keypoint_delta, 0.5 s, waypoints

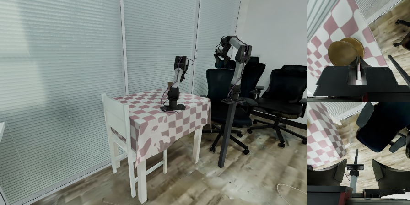R 692 125 1545, -15 88 44, 94 -1 33, 87. L 268 333 1577, -29 84 45, 96 26 12, 4. Camera 434, 0 33 94, 100 -1 0

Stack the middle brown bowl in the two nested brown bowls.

R500500500 L505519505497495508506497508
